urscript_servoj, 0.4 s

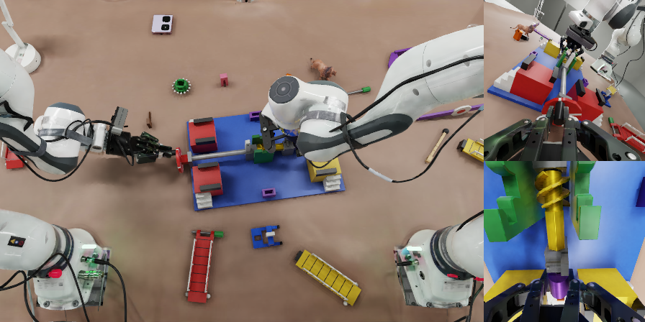R joints 17 22 34 -127 -33 131 -21, 331 -160 56, 4 -25 -97, 99 14 0, 33. L joints -12 15 2 -156 -94 111 139, 289 253 83, -6 -93 -35, -85 -14 50, 17. Camera -94 15 1027, 35 1 -94, 1 -100 -1
servoj([0.2941, 0.3864, 0.6008, -2.2235, -0.5810, 2.2881, -0.3667]) # right
rq_move(157) # right
servoj([-0.2164, 0.2699, 0.0390, -2.7279, -1.6346, 1.9328, 2.4278]) # left
rq_move(205) # left

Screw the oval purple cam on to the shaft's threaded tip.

servoj([0.2954, 0.3870, 0.6008, -2.2223, -0.5810, 2.2881, -0.3655]) # right
rq_move(255) # right
servoj([-0.2318, 0.2355, 0.0134, -2.8036, -1.6697, 1.9361, 2.4587]) # left
rq_move(254) # left
